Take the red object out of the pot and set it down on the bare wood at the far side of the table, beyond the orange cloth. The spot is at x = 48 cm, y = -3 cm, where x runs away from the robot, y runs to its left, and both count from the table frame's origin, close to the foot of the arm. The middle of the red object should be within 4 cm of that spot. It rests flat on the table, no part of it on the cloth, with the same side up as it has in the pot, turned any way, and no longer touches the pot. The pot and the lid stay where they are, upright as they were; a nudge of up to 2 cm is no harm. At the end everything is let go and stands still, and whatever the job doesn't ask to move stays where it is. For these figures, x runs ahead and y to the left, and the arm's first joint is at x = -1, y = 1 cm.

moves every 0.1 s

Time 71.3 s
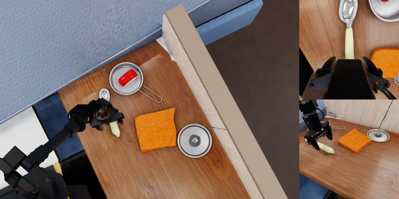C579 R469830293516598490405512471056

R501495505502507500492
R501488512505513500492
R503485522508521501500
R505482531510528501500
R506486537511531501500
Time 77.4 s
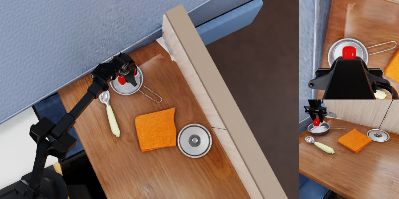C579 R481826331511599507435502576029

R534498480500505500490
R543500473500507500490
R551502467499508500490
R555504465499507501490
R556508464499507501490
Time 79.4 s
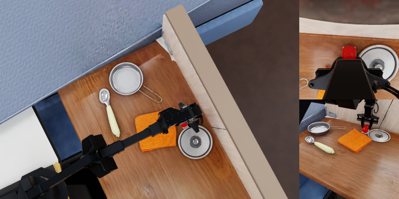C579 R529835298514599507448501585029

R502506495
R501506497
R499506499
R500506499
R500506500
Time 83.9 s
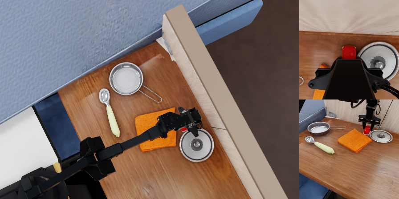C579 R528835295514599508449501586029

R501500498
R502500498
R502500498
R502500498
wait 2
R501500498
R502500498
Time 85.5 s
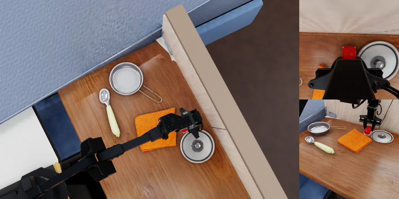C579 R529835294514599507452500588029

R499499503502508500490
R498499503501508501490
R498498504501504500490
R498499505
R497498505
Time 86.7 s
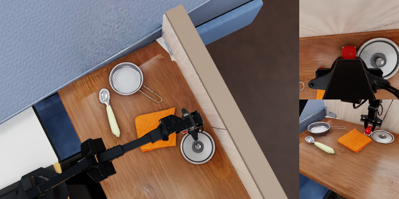C579 R529835293514599508461498592029

hold
R499500503
R498500504
R498500504500499500490
R498500504
R498500504
R499499503
R498499503
R499499503
R499500503
R499499503
R499500503
R500500502
R499500502
R499500502
R499499502
hold
R499500502
R499500503
R499500503500499500490
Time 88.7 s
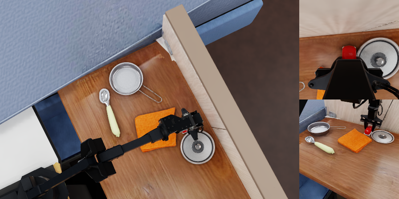C579 R529835293514599508461498592029

R498500504
R499499503
R499500502
hold
hold
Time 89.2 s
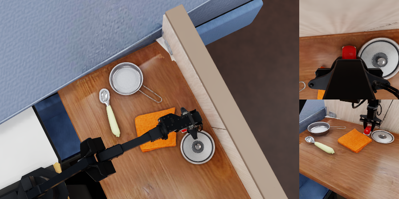C579 R529835294514599507461499592029

hold
R500500501500500500515
R500500500500500500515
R500500500500499500512
R502498498
R504496496
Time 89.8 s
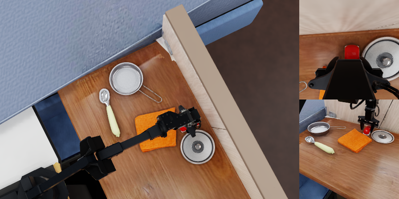C579 R527837296513599507459499591042

R504496496
R503497498
R502487499
R501476499
R503470496
R505467492
R510478479500503499500
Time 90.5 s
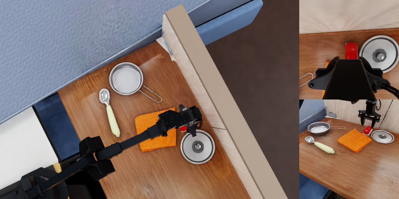C579 R527829295511599506459499591042

R514490467499506498500
R515500460498507499500
R515502459498506499500
R511513469499504499500
R508523478
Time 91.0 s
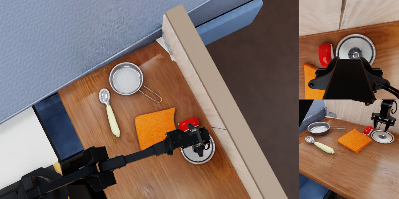C579 R533831280513599505467500594042

R503524488
R501521494
R501515496
R500512497
R499508500
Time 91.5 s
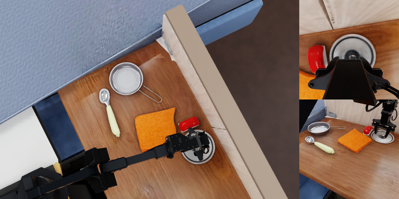C579 R533836279514599505467500595042

R499504503499499501500
R499503505499498500500
R498504505
R498501505500498500500
R499501504
R499500504
R500500503
R500500504
R499500503
R499501503
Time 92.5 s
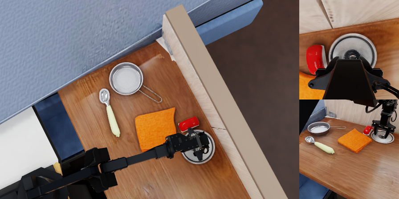C579 R533838279513599505467500594042

R500501503
hold
hold
hold
hold
R500500501
R499500502
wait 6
R499500502500499500500
R499501502
hold
hold
hold
R499500501
R500499502
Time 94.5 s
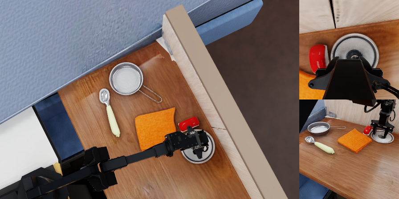C579 R533837280513599505466500594042

R499500502
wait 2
R501500498
R501500498
R501500498
hold
R500488499
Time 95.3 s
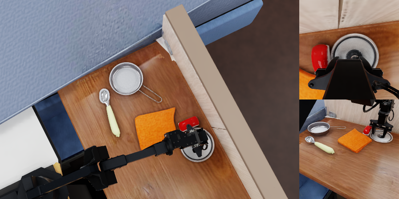C579 R532837281513599505465500594042

R500476499
R499466502500499500513
R499462505500499499513
R494473519500496498507
R489485532501494498500
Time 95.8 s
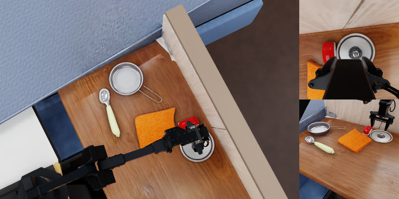C579 R531828284512599505462500593054

R485504535500494500500
R487514530500496500500
R493518516
R498520504
R500515499
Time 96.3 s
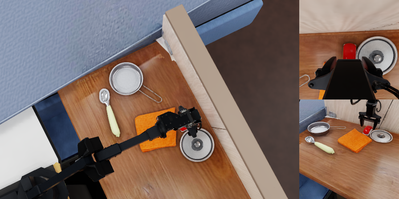C579 R527833295513599507457500590054

R500512498
R501506495
R502502493499502500500
R503501492
R504500493500502499500
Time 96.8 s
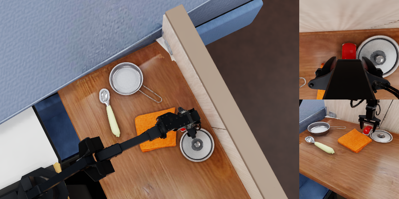C579 R527835294513599506457500590054

R504499493
R502499493500502500500
R503499493
R504499492
R504498494
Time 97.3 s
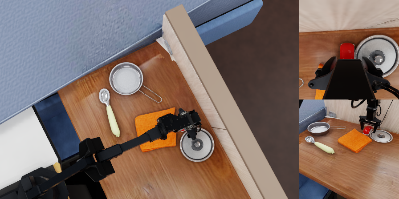C579 R527836293513599506458500591054

R503498496
R502498496
R503497496
R503498497
R502498497
R501499497
hold
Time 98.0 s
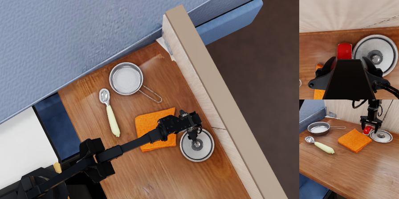C579 R528836292513599506459500591054

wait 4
R500500499500501500500
R500500498
R501499498
R501500498
hold
hold
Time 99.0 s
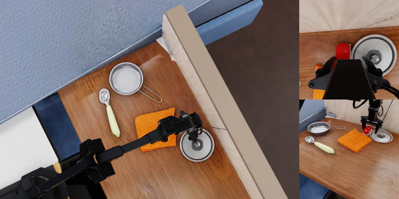C579 R528836292513599505460500591054

hold
hold
hold
R500501498
R501501498
R501501498500501500500
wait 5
R501500498
hold
hold
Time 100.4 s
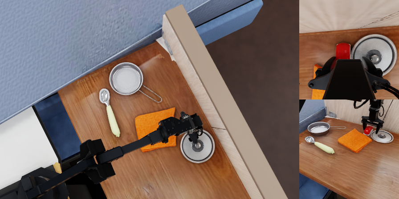C579 R528836291513599505460500592054

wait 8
R497500506501500501500
R494498513502498501500
R494486513
R496475508
R487465503
R477457499
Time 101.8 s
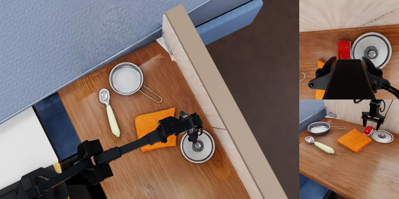C579 R526828290512599505460500592054

R465464493
R458479490
R464490492
R472491497
R485494501
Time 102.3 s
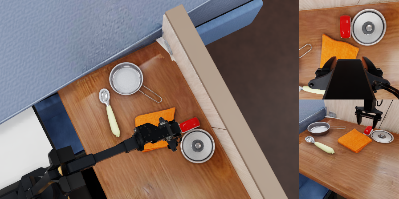C579 R511820284512599505461500592054

R493497505
R496500506
R497500506
R497499506
R498499505
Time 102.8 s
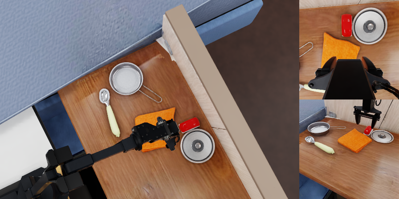C579 R510819285512599505460500592054

R498500503
hold
hold
hold
hold
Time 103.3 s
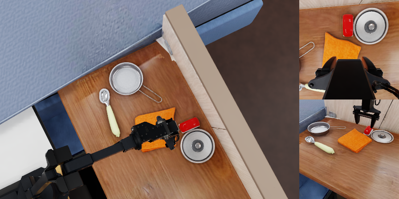C579 R510819285512599505460500592054

hold
hold
hold
hold
hold
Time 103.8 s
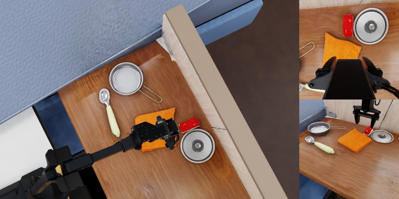C579 R510819285512599506460500592054

hold
hold
hold
hold
hold
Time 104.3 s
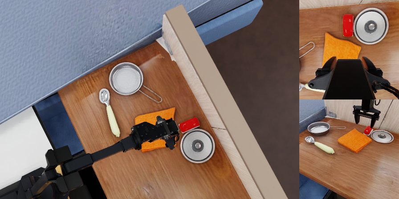C579 R510819285512599506460500592054

done
